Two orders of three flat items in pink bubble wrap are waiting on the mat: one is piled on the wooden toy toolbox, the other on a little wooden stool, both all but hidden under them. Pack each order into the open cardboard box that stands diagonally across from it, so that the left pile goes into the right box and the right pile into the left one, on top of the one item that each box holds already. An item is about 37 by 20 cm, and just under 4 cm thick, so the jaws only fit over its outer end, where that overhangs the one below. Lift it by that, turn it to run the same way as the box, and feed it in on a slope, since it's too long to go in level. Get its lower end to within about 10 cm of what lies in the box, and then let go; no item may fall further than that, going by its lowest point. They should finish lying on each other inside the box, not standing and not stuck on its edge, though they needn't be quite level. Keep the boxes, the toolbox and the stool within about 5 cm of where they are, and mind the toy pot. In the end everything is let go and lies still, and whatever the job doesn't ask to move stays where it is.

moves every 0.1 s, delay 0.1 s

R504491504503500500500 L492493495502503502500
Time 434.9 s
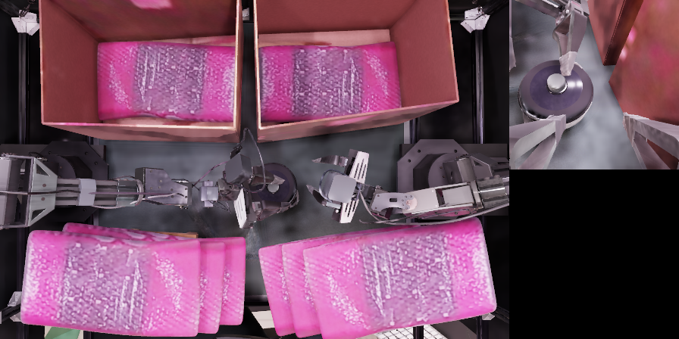C589 R533699250430566526476513404054 L520697239595531500482554583054

R508481507505501500500 L484486489503507504500
R514466509508501500500 L474472482506510504500
R518456507510500500500 L467466479507512505500
R525447499511497500500 L458464473510514506500
R530444492511495499500 L453464470512515507500
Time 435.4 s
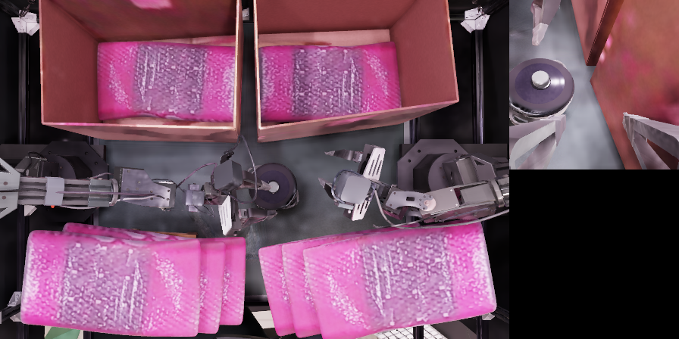C589 R540689255432565535476526406054 L511690234592539492487547587054

R529454485510493498500 L456469473512513505500
R525464481508492498500 L460475477511510504500
R523470480507491498500 L464479479511509504500
R514478486504494499500 L476486485508505502500
R514482485504493498500 L475488486510505501500
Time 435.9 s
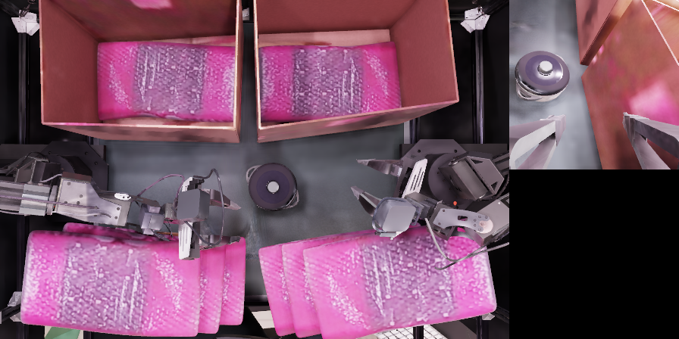C589 R552675249431563537488540409054 L493678224586548484499533594054

R516483484504493498500 L472488486513506501500
R519481478505490498500 L465484482514508501500
R512484483503492499500 L475489487509505501500
R512485485503492499500 L475491488509504501500
R515486484503492498500 L471492488511504501500
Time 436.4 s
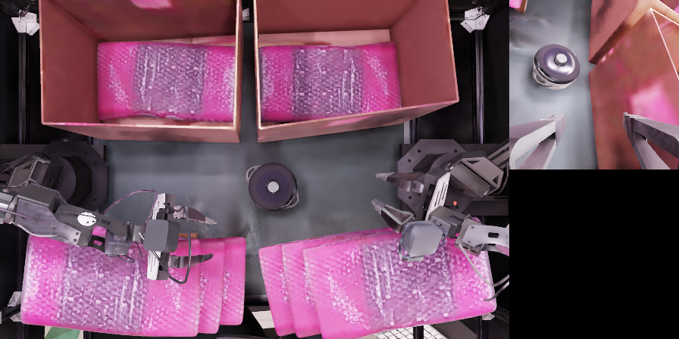C589 R559670243430563534499547412054 L481673218584552485506518598054

R519485479504490497500 L464491483513506501500
R512488483503492499500 L475493487509505501500
R513488484503492499500 L475494489510504501500
R516488483503491498500 L471494491512504500500
R519487480503489498500 L466493485513506499500
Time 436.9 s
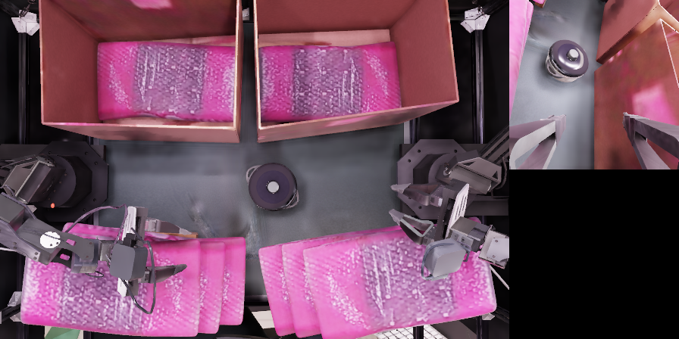C589 R567666237429564529513553416054 L467669213582556489512502599054

R523487477503488498500 L464493485514507499500
R525488477504488497500 L463494487514506499500
R522489479504489498500 L468495490512505499500
R525490478504488498500 L468496490512505498500
R529491477505487498500 L466496491513505498500
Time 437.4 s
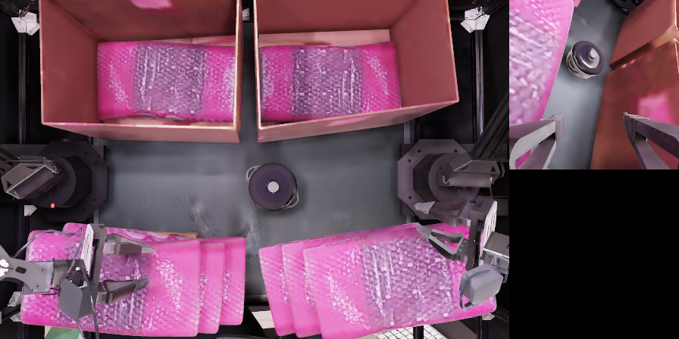C589 R576663229428566522528557423054 L452666207582556490521486597054

R525492479504489499500 L471496491511505498500
R527492479504488499500 L472496492511506498500
R531492479505488499500 L472495494511505497500
R531493479505487500500 L473495492510505497500
R533494480505486500500 L471494491510506496500
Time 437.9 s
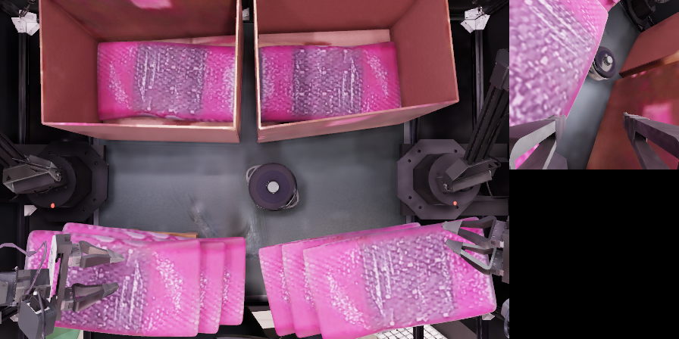C589 R589661222426566514543562435054 L438665204583556492529470591054

R535495481505486501500 L470493493510505496500
R535495482504487501500 L471493493509505496500
R536496483505487503500 L468493492510506495500
R538497484506486504500 L465493492511507494500
R535498486506487504500 L467493492510507495500
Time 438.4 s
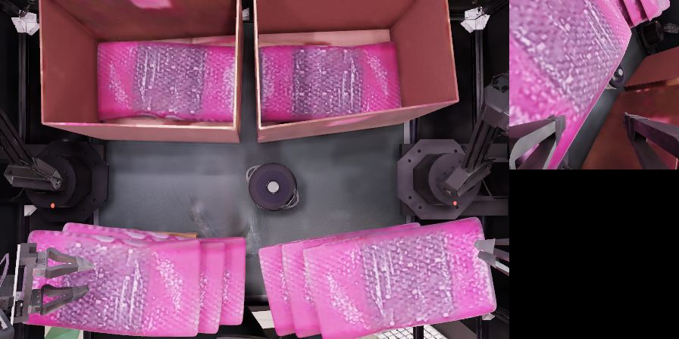C589 R603660215422563504553569451054 L425664202584554492536455582054

R533500488506488505500 L466493493510507494500
R533503489505489506500 L463494495510506493500
R531503489505489506500 L462494495510507493500
R528506491505490508500 L461495496510507493500
R525508493506491510500 L460496498511507492500
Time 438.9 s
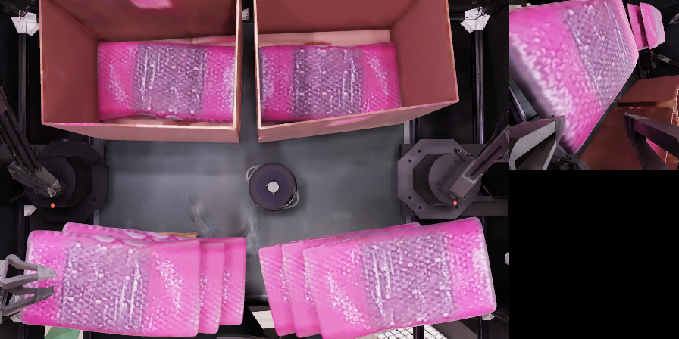C589 R616662210417555496554578469054 L409663200587549490542440569054

R522508494505491509500 L462496497510507492500
R517511495505492511500 L461497498511507491500
R513514496505493514500 L460499499511507490500
R509513497504495512500 L465500500509506492500
R506515498505495514500 L464503500510507490500
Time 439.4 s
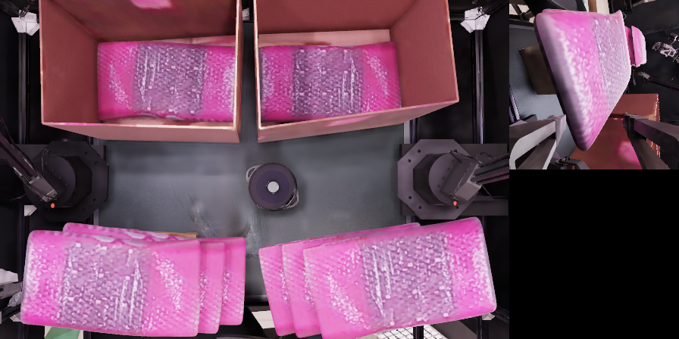C589 R624667208409541490542589483054 L393663200590541487541425551054

R503517497505494517500 L463505501511507488500
R501512498503495513500 L472503500508505491500
R499513498503496514500 L475507500509504490500
R497515498504496517500 L476512500511504488500
R495517497504495518500 L478519499514505485500
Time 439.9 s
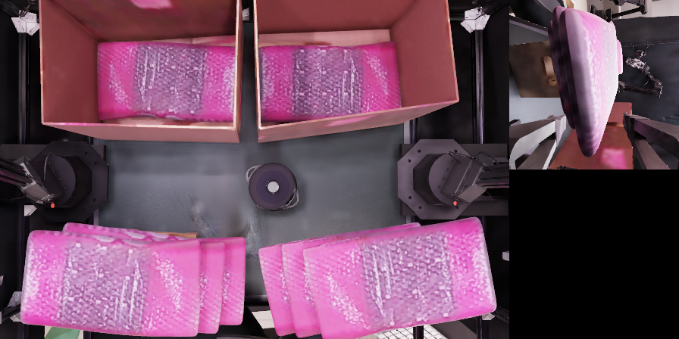C589 R625674207403519487520598494054 L380668201594529485533411532054

R494516497504495517500 L483523499514505484500
R494512498503496514500 L494525498514503483500
R495508499502497511500 L499524497513502484500
R497505499501498507500 L501518498509502488500
R498502500500498504500 L503514498507501490500
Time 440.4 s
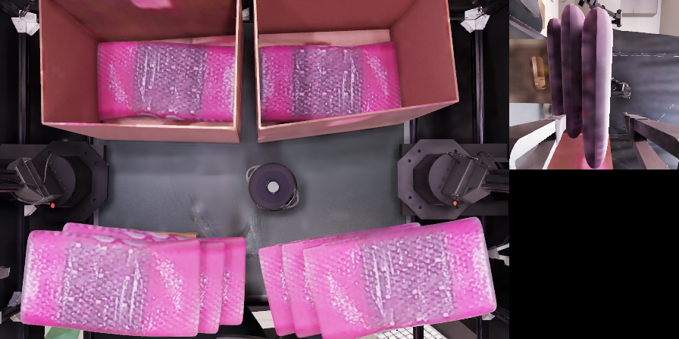C589 R623679207401502483502600500054 L376678200598514484516402512054

L504512498506501492500
L504511498505501492500
R500498500 L504508498504500493500
L503505499503500494500
L504503499502499495500
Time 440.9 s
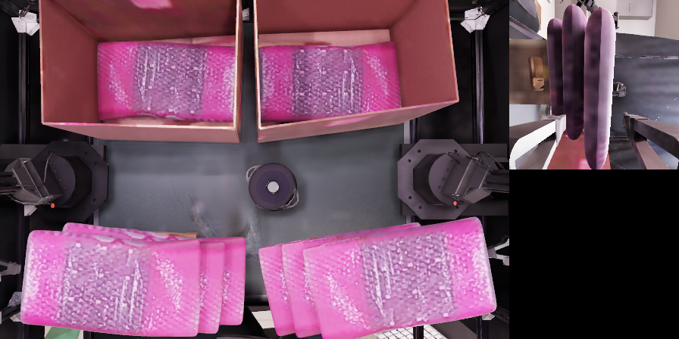C589 R622680207402500482500600500054 L377683200598506483507400503054

L505505499502499495500
L505505499503499494500
L505505499503500495500
L504502499502500496500
L503500500500499497500
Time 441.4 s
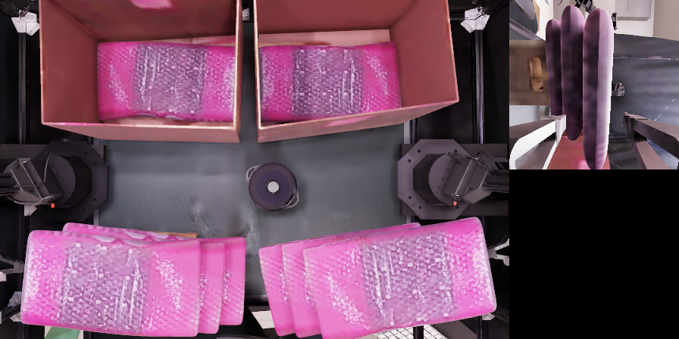C589 R622680207402499481499600500054 L378686199598503482502400498054

L502499500
L503498500
L503498500
L503498500
L502498500
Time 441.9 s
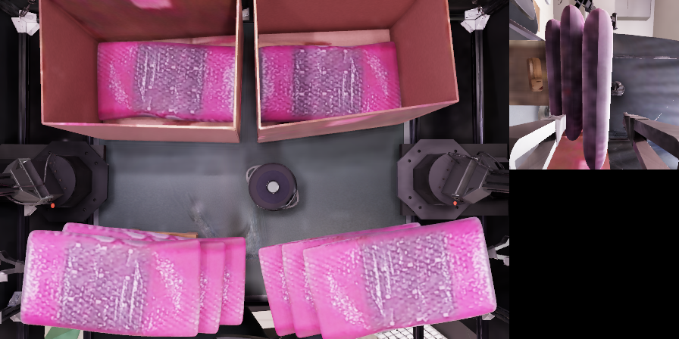C589 R622680207402499481499600500054 L379686199599502483501400497054

hold
hold
hold
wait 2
L510500500
L519501499
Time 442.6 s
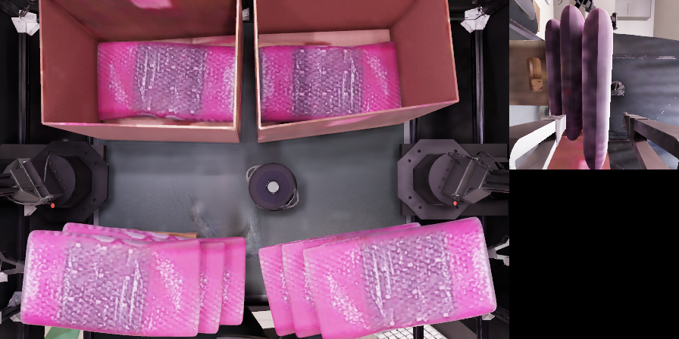C589 R622680207402499481499600500054 L379686199599500483500400498054

L525501498
L527501498
L522501498
L518500499
L511500499
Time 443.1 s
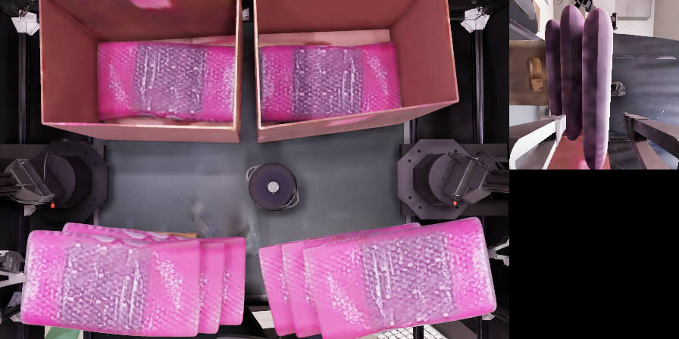C589 R622680207402499481499600500054 L389686199599499484499400498054

L508500499
L504501499499501500460
L502501500500500500460
L500500500500500501460
L500502500500500501469
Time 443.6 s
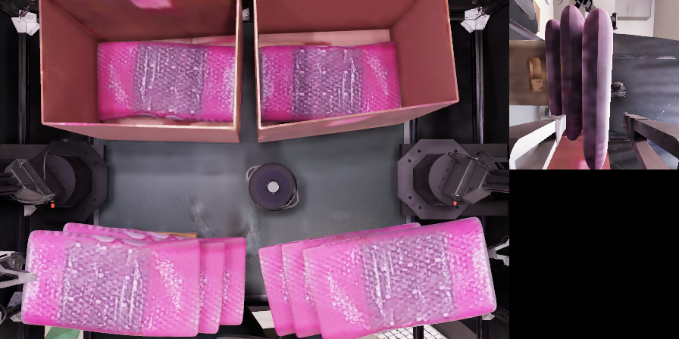C589 R622680207402499481499600500054 L392685198599499483498400499032

L500502500500500501470
L500502500500500501470
hold
L500497500
L500493501
L500484500
L500477500
L499469499
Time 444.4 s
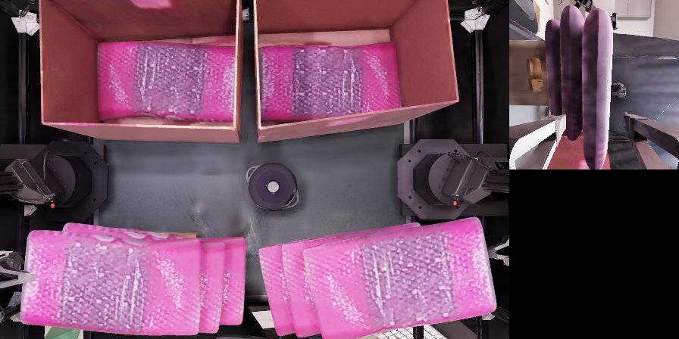C589 R622680207402499481499600500054 L392683199599501484501400497031

L498465499
L498468498
L498472498
L498481497
L498488498
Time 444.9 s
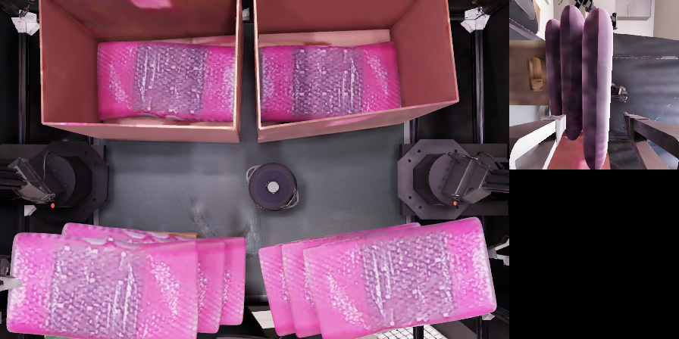C589 R622680207402499481499600500054 L392673199599501484501400497031

L498492498
L497493498
L498493498
L498493497
L498495498
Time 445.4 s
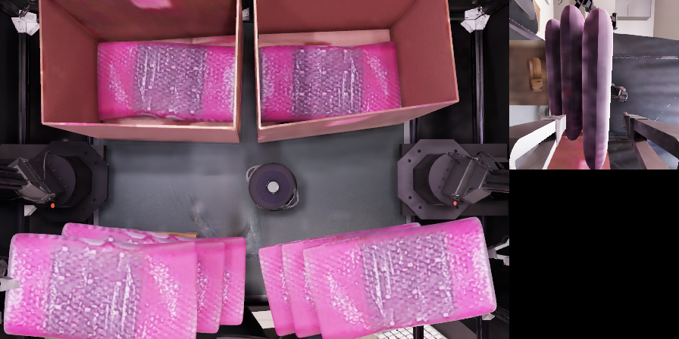C589 R622680207402499481499600500054 L392672199599500484500400498031

L499497499
hold
hold
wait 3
L510493501501499502490
L519486503502497503490
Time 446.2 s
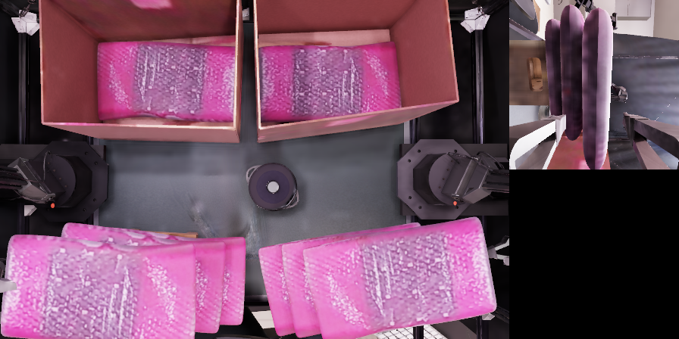C589 R622680207402499481499600500054 L392671198599500483500400498031

L532478506502495504490
L540474509502494505490
L548470512501493505490
L551468514501494506490
L552465516500494506490
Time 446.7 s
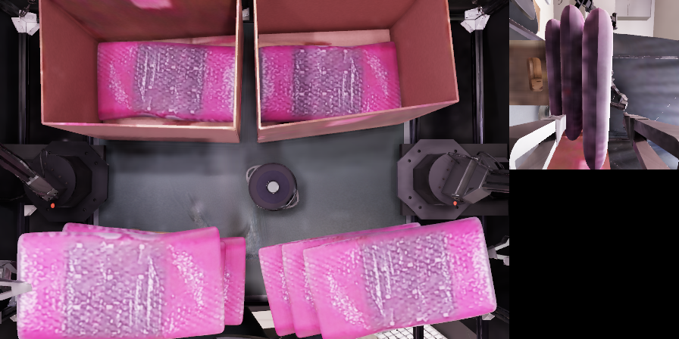C589 R622680207402499481499600500054 L407659202599509492508400495031

L551463516499495505490
L549462517497496504490
L548460517497497504490
L546459519497497503490
L545458521497497502490
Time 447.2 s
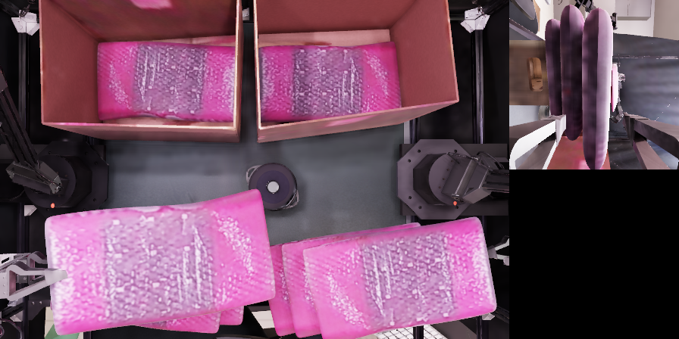C589 R622680207402499481499600500054 L430644213598518501518402496031

L541460522497498501490
L537461522498498501490
L533464522498499501490
L530466521498499501490
L528468522497499500490
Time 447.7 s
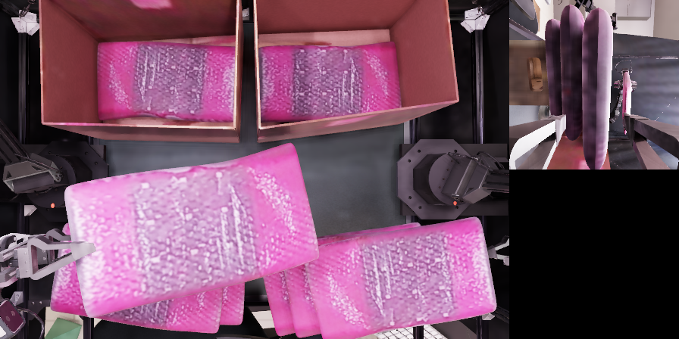C589 R622680207402499481499600500054 L447629226597523509523403498030

L526469522497499500490
L524472522498499500490
L523474522498498500490
L516482510
L517484511497500499490
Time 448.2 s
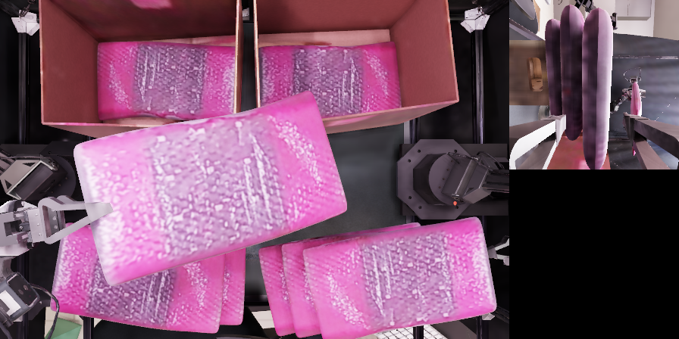C589 R622680207402499481499600500054 L456619242595526518526403501030

L519482514497500500490
L517484511
L517484517497498499490
L519482517498500499490
L518484514
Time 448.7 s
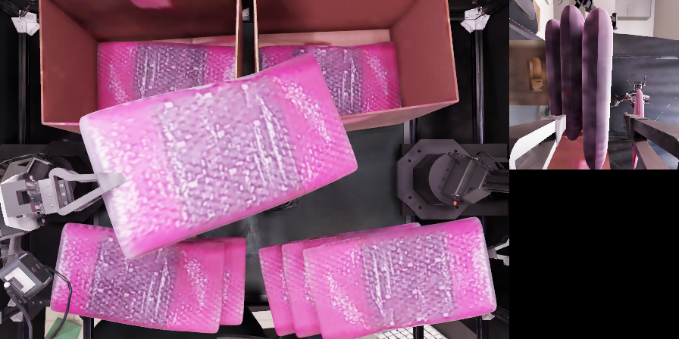C589 R622680207402499481499600500054 L461616250593529521529404502030

L518484520497498498490
L520483521496499498490
L518485516497500497490
L518485522496500497490
L520484523497501497490
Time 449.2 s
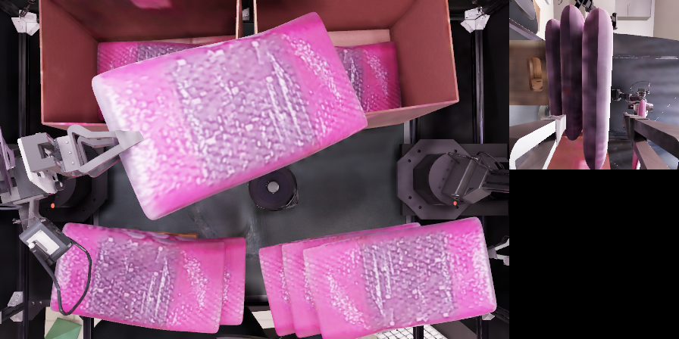C589 R622680207402499481499600500054 L467613263591533526533406504030

L518485520496500496490
L519487523496500497490
L521487525496502497490
L519487522496502496490
L519490526496502497490
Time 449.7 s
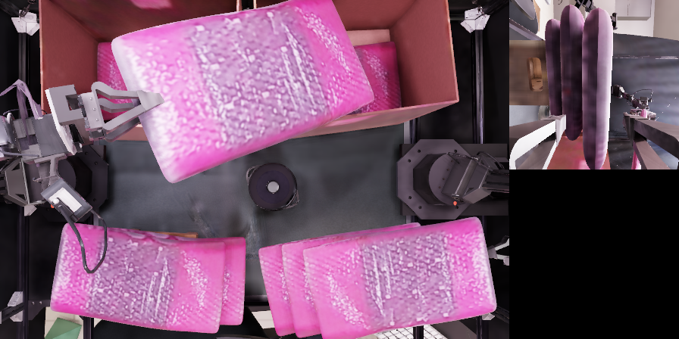C589 R622680207402499481499600500054 L473614275589538527537407506030

L522492526496504498490
L522494527495503499490
L522498528494504500490
L523501527494506500490
L525504528494507501490
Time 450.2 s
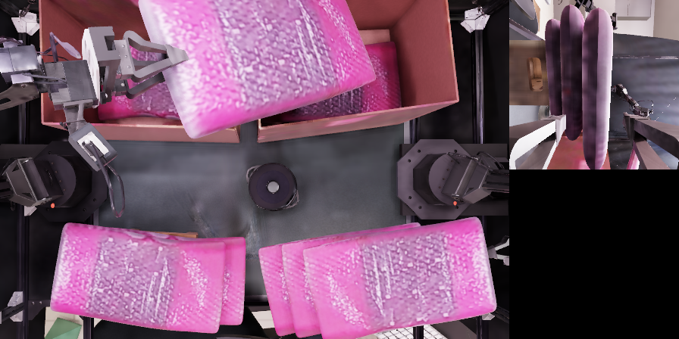C589 R622680207402499481499600500054 L480618288586545522545411508030

L519498518495504498490
L520498515496505498490
L523501516497507498490
L526507520496508500490
L519501516496505498490
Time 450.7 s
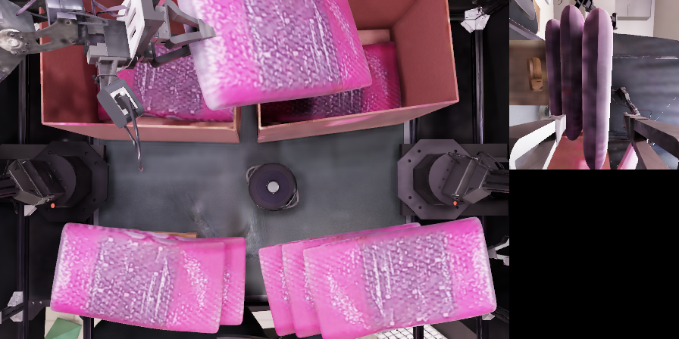C589 R622680207402499481499600500054 L487626299583554512554416507030

L521502514497505498490
L526504512498507497490
L530510513497508498490
L522502508497505497490
L524502507498504496490
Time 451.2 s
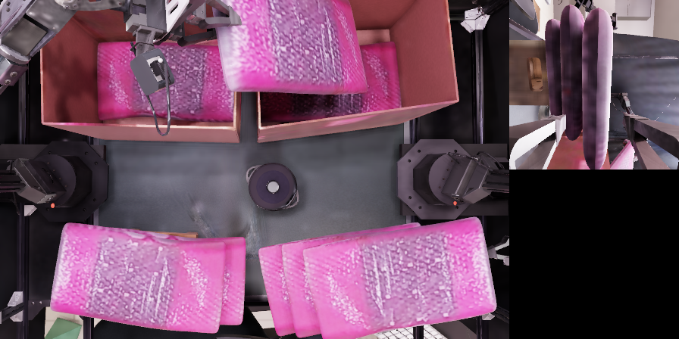C589 R622680207402499481499600500054 L495636307579561502561421504030

L529503507498504496490
L534509507498506497490
L526501502499504495490
L528501500499504494490
L533500499499503493490
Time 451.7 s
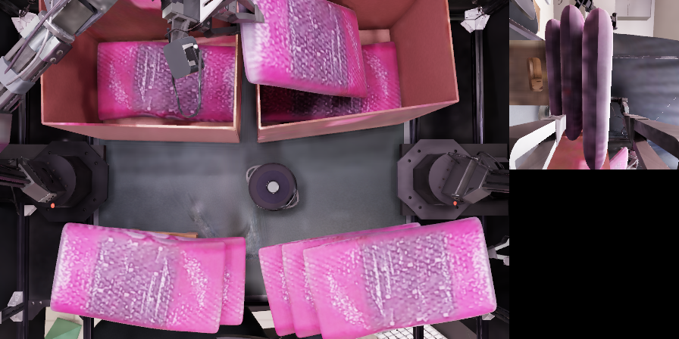C589 R622680207402499481499600500054 L503647312576565496565424502030

L539505499499504494490
L531498494499503494490
L529492492499503492490
L529491492500502492490
L529493493500502492490
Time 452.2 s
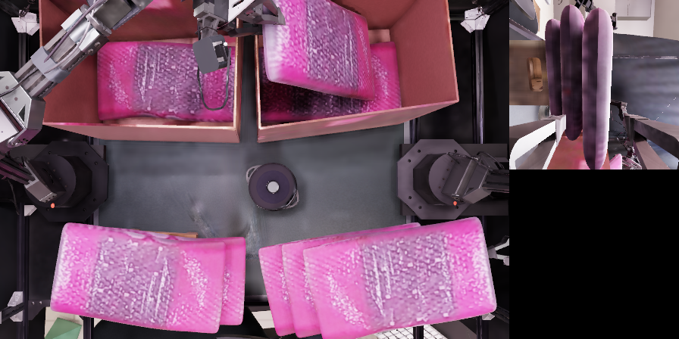C589 R622680207402499481499600500054 L513656315575566493566425500030

L526490492500502492490
L521485491499501492490
L519482491500501492490
L518481492500500492490
L518482491499500492490
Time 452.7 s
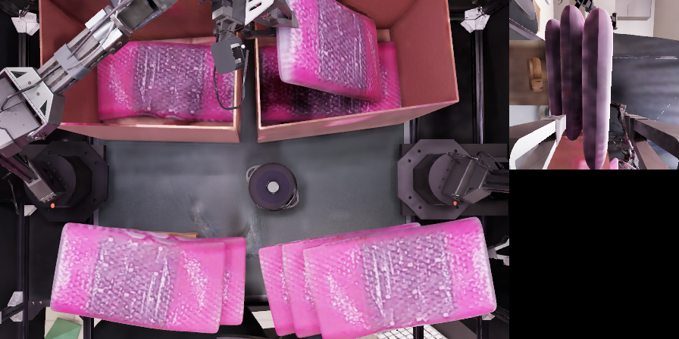C589 R622680207402499481499600500054 L518660316575566493566425499030

L518482491499501492490
L517481491499501492490
L517481490499501492490
L515481490500500492490
L514477489500500492490
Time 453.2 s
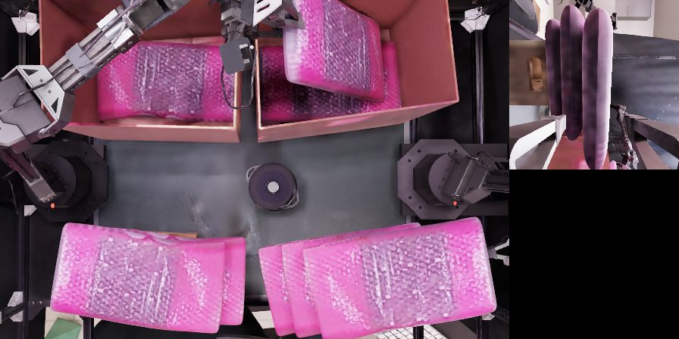C589 R622680207402499481499600500054 L521663317575566493566425499030

L512476489500501492490
L511477490499501492490
L509477491499500492490
L509476490499500492490
L507479491500501494490
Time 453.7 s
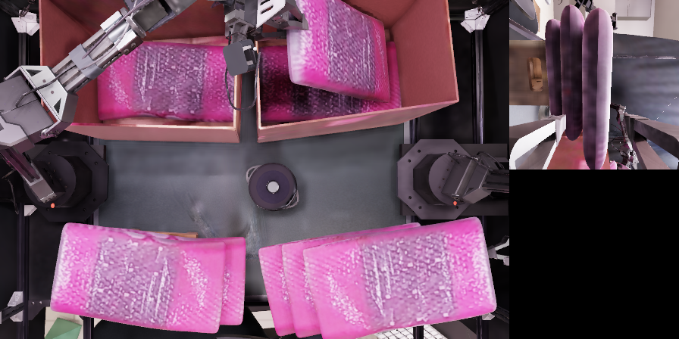C589 R622680207402499481499600500054 L523662316576564492564423499030

L503482494500501495490
L501485497500500497490
L499489499
L499493500
L499497499
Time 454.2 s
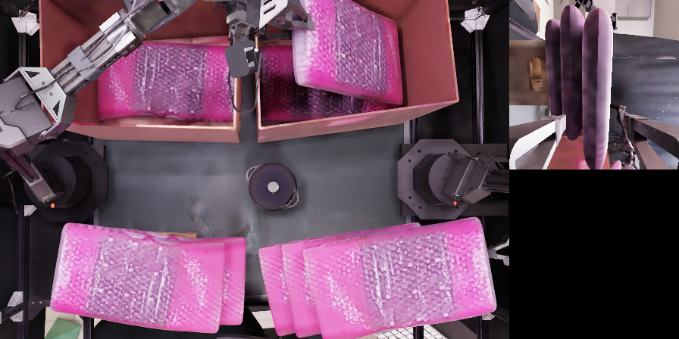C589 R622680207402499481499600500054 L525658314579561492561421499030

hold
hold
hold
hold
R490500498 L500500500501500500525
R480500496 L500500499500500500525
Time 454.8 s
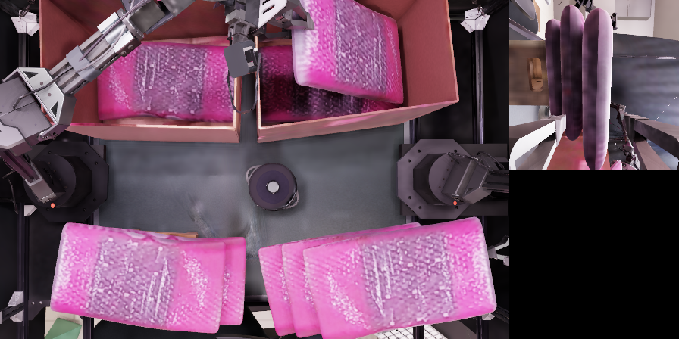C589 R622680207402499481499600500054 L525657314579561492561421499032

R473501495 L500501500500500500520
R471501495 L501508500
R475501496 L500509500
R480501497 L501510501
R486500498500501500500 L493499501
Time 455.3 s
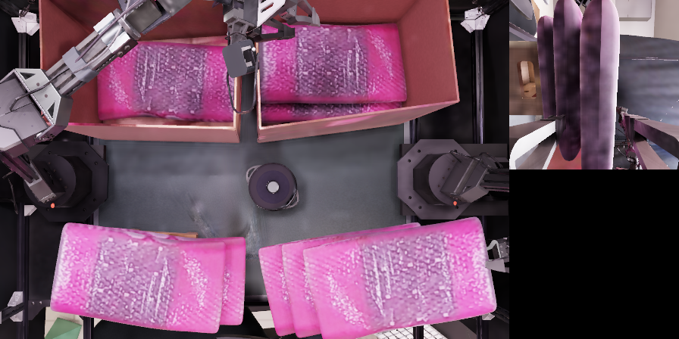C589 R613680205402499481499600499054 L525655314580559493559419498053

R490500498 L486489500
R494501499500501500460 L476480498
R496501500500501500460 L470471498501499501500
R498501500501501500460 L472477501
R498502500501501500468 L470487496501497505500
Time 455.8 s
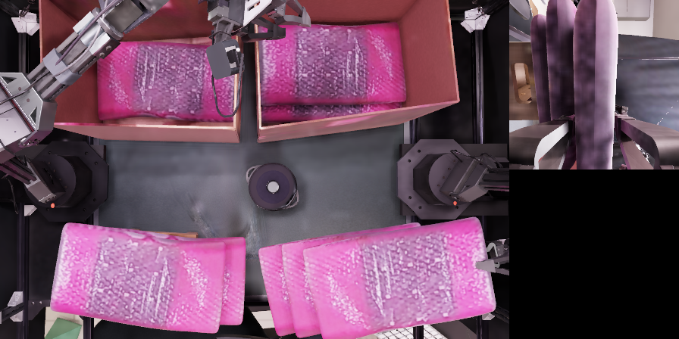C589 R610679204402499481499600499033 L519647311580560492559420496053

R498502500501501500468 L467493488502496508500
R498502500501501500469 L464494482503496509500
R498502501 L476498485502498507500
R498501500 L477502482502498507500
L474507479502497509500
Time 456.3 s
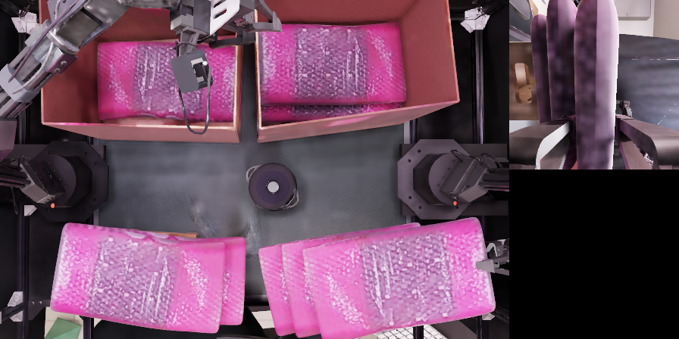C589 R610680204402499481499600499032 L506640305575566498566425497053

L470506474503496510500
L479507480502497507500
R500498501 L479511481502497508500
R500496501 L475512479503496508500
R500493500 L471512474504496509500
